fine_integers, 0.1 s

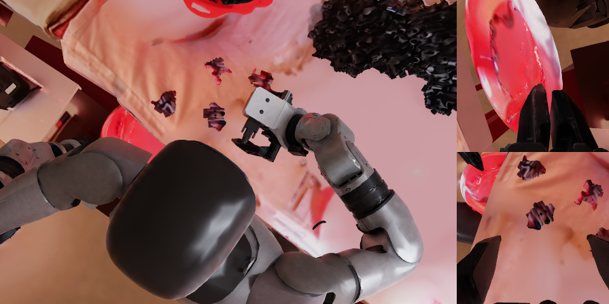R 192 60 89, -15 70 -70, 98 19 -2, 74. L 18 229 -41, 48 -32 -82, -76 30 -57, 2. Camera -13 -57 1072, 14 11 -98, 61 -80 0
19192,5963,8942,-15595,-18822,-6337,7411,1813,22940,-4126,-15194,23311,-8109,249

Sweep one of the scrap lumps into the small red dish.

18950,6394,8850,-15471,-18779,-6228,7358,1803,22933,-4127,-15197,23314,-8112,0
